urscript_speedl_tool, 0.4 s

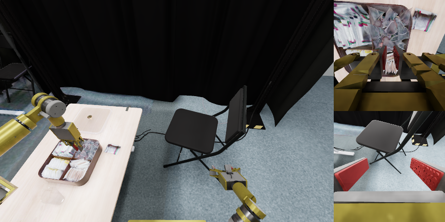R 290 832 369, 2 70 71, 100 -4 2, 83. L -474 756 440, -1 100 0, 100 1 -8, 15. Base. Camera 890, 0 73 69, 100 0 0

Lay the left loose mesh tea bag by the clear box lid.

speedl(in_tool([0.000, 0.000, 0.000, 0.00, 0.00, 0.00]), a=5) # right
rq_move(0) # right
speedl(in_tool([0.002, -0.007, 0.054, 0.00, 0.00, 0.01]), a=5) # left
rq_move(114) # left
set_base([0.000, 0.000, 0.000])
